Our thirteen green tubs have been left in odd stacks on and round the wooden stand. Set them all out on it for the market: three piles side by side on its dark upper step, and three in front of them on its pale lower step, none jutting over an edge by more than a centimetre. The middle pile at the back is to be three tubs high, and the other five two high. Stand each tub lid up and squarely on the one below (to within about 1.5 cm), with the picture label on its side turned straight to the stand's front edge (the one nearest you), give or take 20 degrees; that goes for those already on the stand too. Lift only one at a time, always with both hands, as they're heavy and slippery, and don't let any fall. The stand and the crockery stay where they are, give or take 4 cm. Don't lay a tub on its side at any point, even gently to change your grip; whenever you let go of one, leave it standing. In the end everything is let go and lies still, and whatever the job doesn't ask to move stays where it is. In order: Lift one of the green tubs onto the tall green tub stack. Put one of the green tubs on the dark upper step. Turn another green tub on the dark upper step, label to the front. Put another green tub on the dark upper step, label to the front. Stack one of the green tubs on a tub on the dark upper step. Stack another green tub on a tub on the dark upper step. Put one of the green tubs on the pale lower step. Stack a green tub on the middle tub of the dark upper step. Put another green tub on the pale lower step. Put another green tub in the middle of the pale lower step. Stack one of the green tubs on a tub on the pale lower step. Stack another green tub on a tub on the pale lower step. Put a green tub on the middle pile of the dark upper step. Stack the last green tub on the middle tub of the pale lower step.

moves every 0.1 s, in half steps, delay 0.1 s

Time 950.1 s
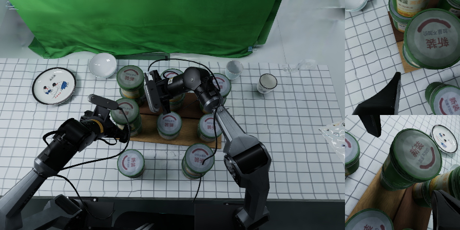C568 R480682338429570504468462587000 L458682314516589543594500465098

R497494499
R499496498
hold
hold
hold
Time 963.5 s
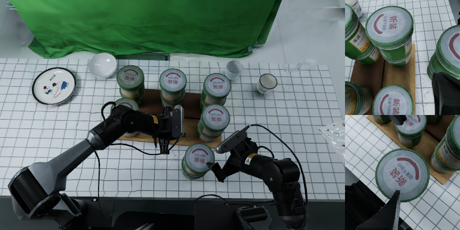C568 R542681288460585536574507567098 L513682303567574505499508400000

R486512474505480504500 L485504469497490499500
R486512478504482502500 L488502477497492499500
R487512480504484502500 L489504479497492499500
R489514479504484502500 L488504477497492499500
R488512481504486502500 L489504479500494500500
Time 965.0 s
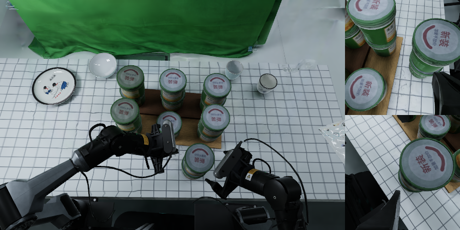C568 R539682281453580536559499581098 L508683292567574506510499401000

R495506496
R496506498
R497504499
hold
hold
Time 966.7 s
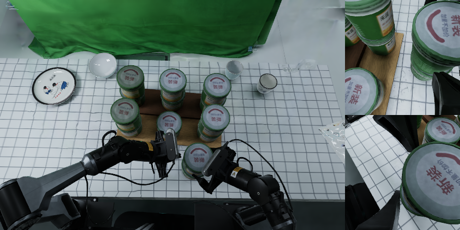C568 R530694286444573540558499582098 L511695291568573509511502401000

R492504505499500503491 L517512497
R492496503499500503460 L517504497497500499500
R492490503500500504460 L518496498
R492486505503500505460 L515486502500498496500
R490480506506500506490 L517478504500498493500
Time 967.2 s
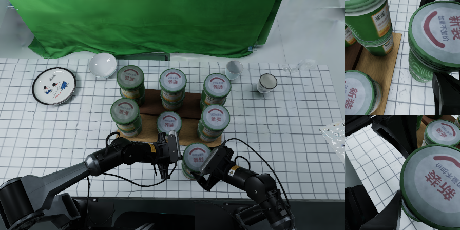C568 R529695288444572541558499581093 L512696290568573508510501401000

R490460506506500506490 L517458504500500493500
R490440506505502508490 L517440501500500493500
R484418512507500507490 L511418510500496493500
R479396523508500509490 L503406517501494490500
R466380547511500510490 L490390540502490489500
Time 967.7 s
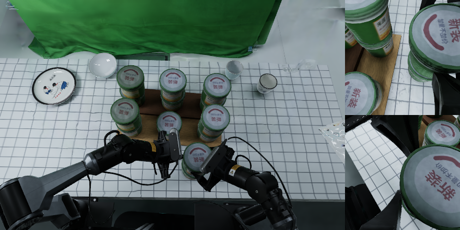C568 R528689288445573539558501581093 L512689291567574508510501401000

R455372564511502510490 L480384558501486487500
R446372584511502510490 L470386576501484487500
R440374592511502510490 L465390586502482485500
R441382601511502510490 L466398592502482485500
R443392607511502510490 L469404598502484485500
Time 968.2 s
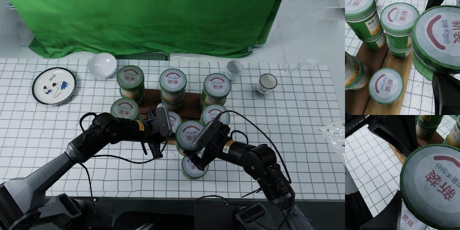C568 R520671304445573539559501581093 L503671307568571517522502403000

R454406600511502510490 L481418590502488485500
R462420590510502508490 L492432581500492486500
R467428582509502506490 L498442572500494486500
R469432581509502506490 L501446573500494486500
R470434583510502508490 L503448572502494485500
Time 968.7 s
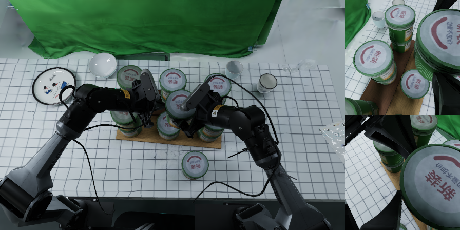C568 R513662321445573540560501580093 L497662324568569524531502405000

R470436583510502508490 L504448573504494483500
R468438584511502510490 L505452575504492483500
R468442584511500510490 L507454574504492483500
R470444580513500509490 L509458570504494483500
R469450579511498507490 L510464567503494482500
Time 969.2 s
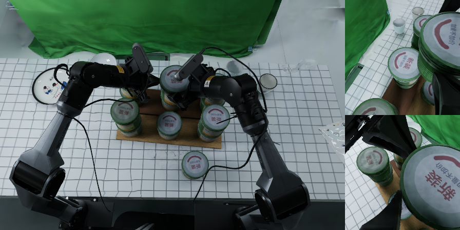C568 R509657339446573541561501579093 L493657342568566532540503408000

R468454577510498508490 L511468566503492482500
R472464560510496508490 L516476551501492483500
R477470546510494508490 L521484537502494485500
R480482525511494510490 L525494513503498486500
R481488512513496509490 L526500500503502486500
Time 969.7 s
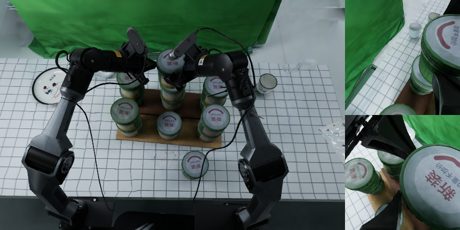C568 R507658353446574540560501580093 L490658356568563538548502412000

R483492503513498509490 L528504492504504488500
R481490500514498510490 L527502490505506490500
R480480498516498511490 L526494488507506489500
R480474498519498512490 L526488488509504487500
R483484499513498509490 L523490488505504490500
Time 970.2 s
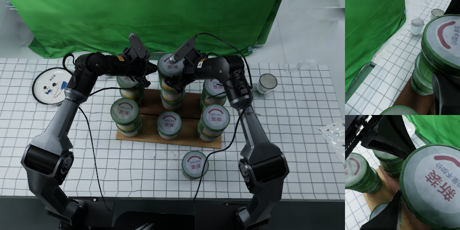C568 R507665354446574539560501580093 L491665357568563538549501413000

R484494501506498506490 L522496491500504493500
R493502504504498502490 L514502496498504497500
R500512507500500500490 L506508498496502498500
R503510508500500500514 L498506501
R504508507502502499506 L492506503
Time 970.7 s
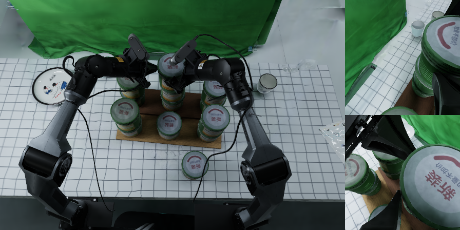C568 R507665355445573541560501580093 L491665357568561539549501413000

R517502497502502499505 L483500503498502497500
R529488486504502502500 L479492501
R542460476508500505500 L481472500501500494500
R551432472511502507500 L486454497502502492500
R547416473515502509500 L488432496505502490500
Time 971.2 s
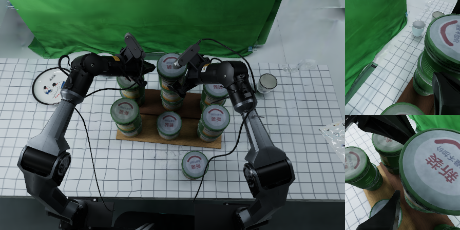C568 R512665352444573540560502580098 L488663358570560539549500413000

R540414470513500509500 L488420496508502486500
R525440479509500506500 L490442495505502490500
R515462486507500503500 L493468497500502493500
R507472493506500501500 L498486497
R507476496 L498492497
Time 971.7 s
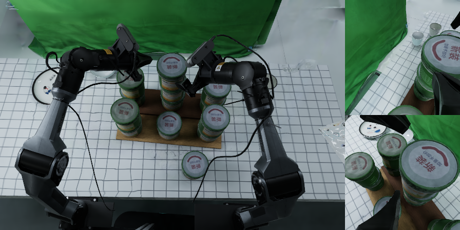C568 R516657349442569542560502580098 L487654358573555541548502412000

R507478496 L499496498
R508478497506500501500
R505480497
R503484498
R502492499
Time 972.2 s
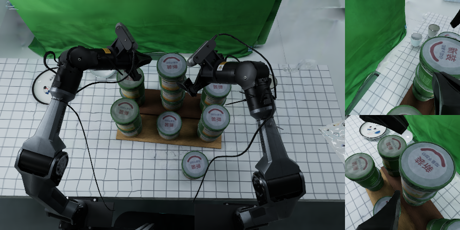C568 R516655348441568543560501580098 L487653357573555540548500412000

L499504503
L499504503
L499504503
hold
hold
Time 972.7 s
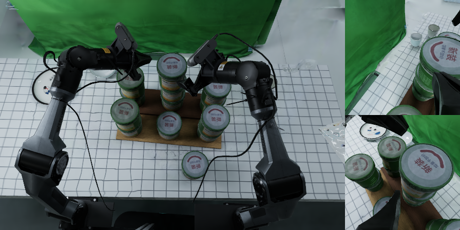C568 R517654348441568544560501580098 L486653358574555540548500412000

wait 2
R503510482500494496500 L501506483498498504500
R506518465501488490500 L503512467493498507500
R510530441500480486500 L502522447489496512500
R513540428499474484500 L505524430489498516500
R514540432499474484500 L505520433491498515500
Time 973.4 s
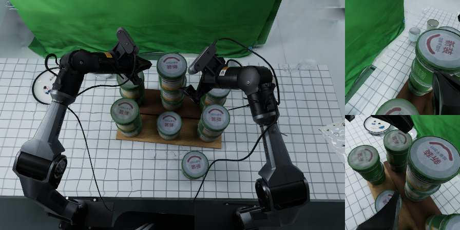C568 R518657341441571539552496585098 L487657351570561537549496413000

R515540431500474486500 L508524434491498515500
R515542427500472486500 L511532431491500515500
R515546422500470486500 L513538428491500515500
R516548421500470486500 L515540427492500517500
R518550420500470488500 L516540428494502516500
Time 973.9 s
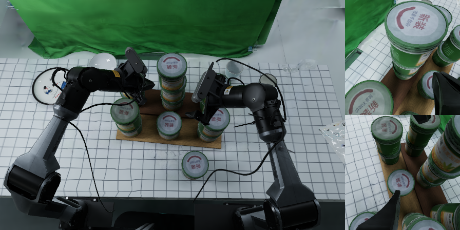C568 R521664325442576528534491594098 L489664337563571531549494413000

R518550420501470490500 L517542430495502515500
R513538442500478493500 L511528450499502510500
R512538445500480493500 L514530451502502511500
R515542441501480494500 L516534447502504511500
R517550430500476493500 L521544437500506512500
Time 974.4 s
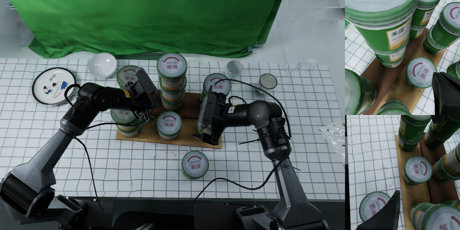C568 R524670313442578521519487597098 L493671326558577526548494412000

R511540446501482494500 L515532453501504509500
R513540449500484496500 L517532452504504510500
R515544448500484496500 L518536446505506508500
R519552441498482497500 L521544437505508508500
R513542454498488497500 L516532454506506506500
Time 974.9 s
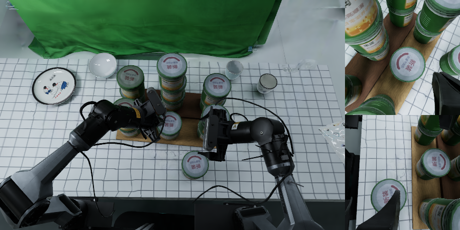C568 R528678301442580515504484599098 L497682313552582521544496410000

R514544458496492498500 L516532454506508506500
R516550459493494500500 L519536448508510505500
R522558456492494498500 L523544438508512505500
R516546466493496500500 L516532454507510503500
R518548472490502499500 L516530454508510502500
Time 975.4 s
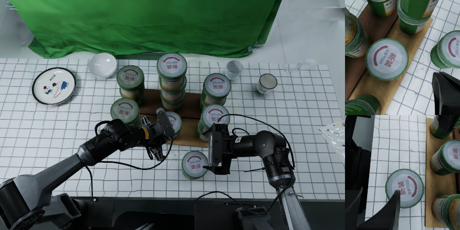C568 R532687293442581511499487599098 L501691301550585518538498407000

R522554474488506500500 L519534448508512502500
R525564472486510500500 L524542437508514502500
R518550479490508499500 L518532453508512502500
R518546487490510499500 L516528459509510499500
R518544491491510501500 L514526463511510498500
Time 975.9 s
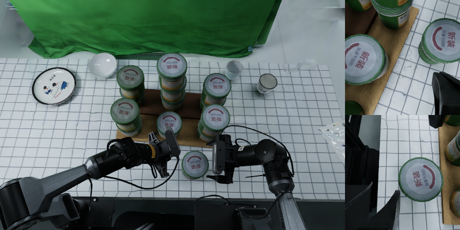C568 R536696288443582507504494600098 L505698291549586517531501405000

R518546491491512501500 L513528461509512499500
R516542492491510501500 L512522466508512497500
R513536494493508500500 L511518472508510497500
R508526495493506500500 L507512481506506498500
R506524494493506500500 L505510485506506498500
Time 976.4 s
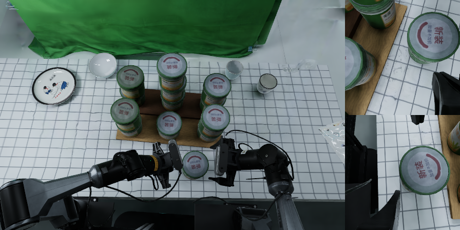C568 R539702287443582509510496599098 L507703285550585516526503403000

R506524494493506500500 L505510485504506500500
R506526494493506500500 L505512485504506500500
R506524494493506500500 L505512485504506500500
R507524496493506500500 L505514485504506500500
R508524495493506500500 L505516485504506500500
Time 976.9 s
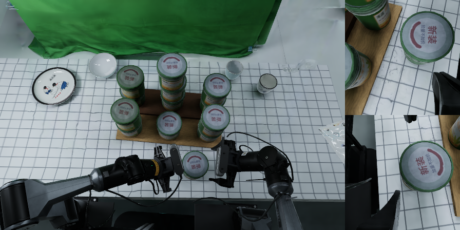C568 R540704287444582510513498599098 L508704282551584516523504403000

R506522494493504500500 L502514489504506500500
R501518494494502502500 L500510493504504500500
R500514496494502502500 L501508497
R500512496494502502500 L501506497
R501512494493502500500 L501504497
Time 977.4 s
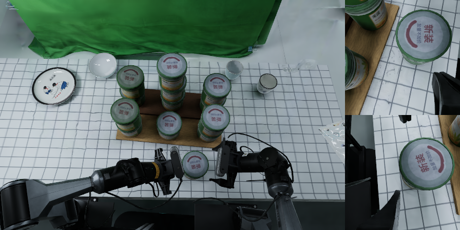C568 R541705287443582510514498599098 L509705281552584516523504403000

R501512494493500500500 L501506497
R501510497 L499504498
R501508497
R501506497
hold
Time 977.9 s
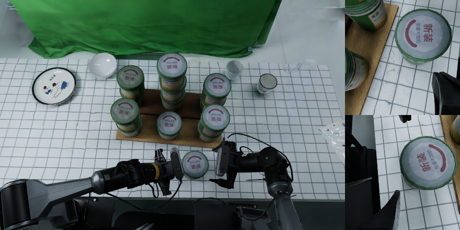C568 R541706286443582509515500599098 L509706281552584516521506402000

hold
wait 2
R497510502 L503510501500496500500
R492518503502496499500 L504520500501492502500
R486528504501494497500 L506532498500488500500
R481532503502490499500 L508538497500486500500
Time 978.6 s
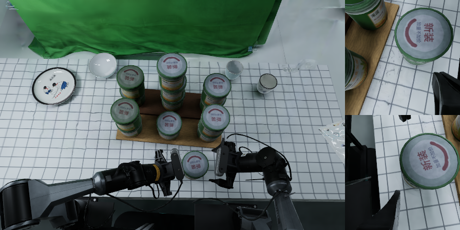C568 R540709286444583508514500599098 L509708280551584518524506403000

R474534504502492499500 L511542498500488500500
R469534503503492501500 L512544497501490497500
R460534504501494502500 L513544499501492497500
R454530506502494503500 L516544499
R455524507 L517532504
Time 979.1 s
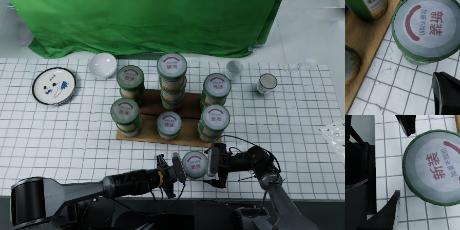C568 R535716287444583504509501600098 L511717280550584522531507405000

R459516507 L514520508
R473508503501500502491 L514508508
R483502499501500502491 L515498509
R487498491498498504460 L522484512502500492500
R486496485496496505460 L525474513502500489500
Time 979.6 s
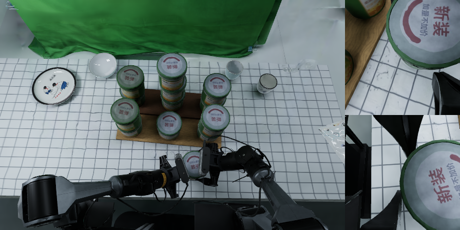C568 R529719288444583504508500600093 L514720280550583522531507405000

R487494487496496505460 L524468511502500489500
R486490490498498504460 L522464512502500489500
R486472490499498506490 L521446510502500489500
R486454490499496506490 L520430513504498488500
R483432492499498506490 L513410513504498488500
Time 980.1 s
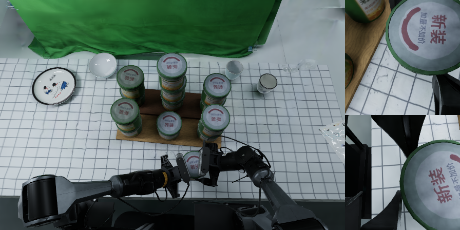C568 R529719287444583504510502599093 L514719280550584522530507405000

R477412493502498506490 L509394514506498487500
R463396497503502508490 L493380519509498485500
R452384502504508507490 L480372525512498485500
R440376517503514508490 L466366540515496483500
R434370530503516508490 L460364553520494483500
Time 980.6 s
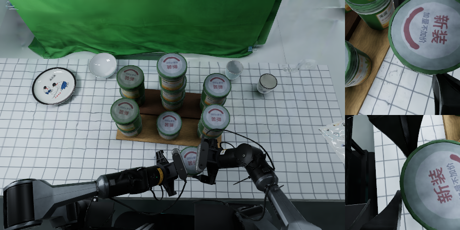C568 R524703290445583508515501599093 L509703283550583526533510406000

R431376551504516510490 L459370573522488482500
R430382568504516510490 L459378588523484483500
R436404574504514510490 L465400594524484485500
R442420572504510510490 L472416591522486486500
R446430568505506511490 L476428586523488488500
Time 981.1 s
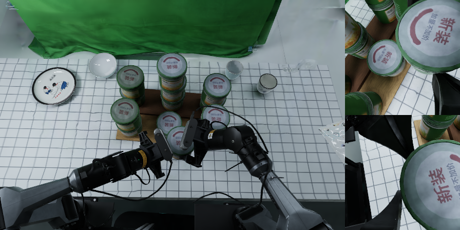C568 R514687304447584514527501596093 L498687298550577540543518412000

R447438566505504511490 L479438587521486489500
R448440571507504512490 L480444588521486489500
R451444564507504512490 L486448582521486489500
R456458561508502509490 L493462578521488492500
R461468558508502509490 L496474576519488493500
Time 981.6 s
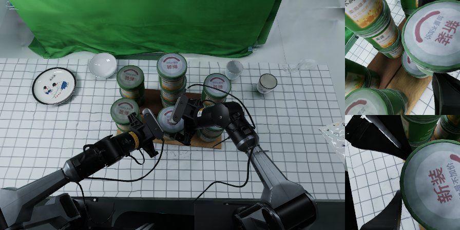C568 R507684319447583516531502595093 L491683314544573552552527419000

R468486539508500509490 L505490556515492490500
R473498522508500509490 L512500537513496487500
R478502509508498509490 L517504523510500486500
R479506501508496509490 L519508514509502487500
R478502500508496509490 L519504514509502487500
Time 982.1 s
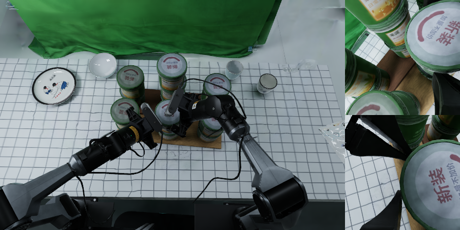C568 R506691324448584517533502594093 L490689319541572556555530422000

R478498500508496509490 L520500513509502487500
R481494500507496507490 L517494513507502489500
R483494496504496507490 L514492510506500491500
R491500496500498504490 L507500507502500496500
R497506499500500500490 L500508504499498498500
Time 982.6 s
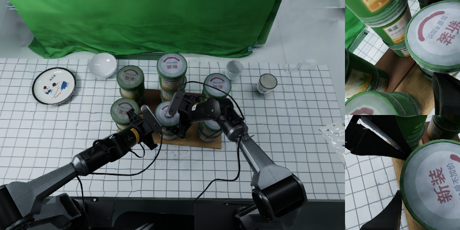C568 R506693325447583518533501594093 L490692320542570558556530423000

R499504498500500500514 L496508500
R500504500500500500507 L487506499
R516496495500500500505 L481498496
R530484491 L475486494
R544462484 L479460497
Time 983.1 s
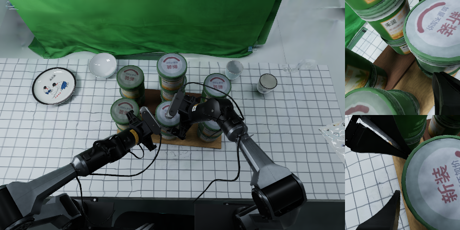C568 R507695325448583517533502594098 L488694320542571557556529422000

R553442478 L482444497
R547424477503498501500 L483430496
R540418477 L483420496
R525436487 L486440497
R515458493 L487464499
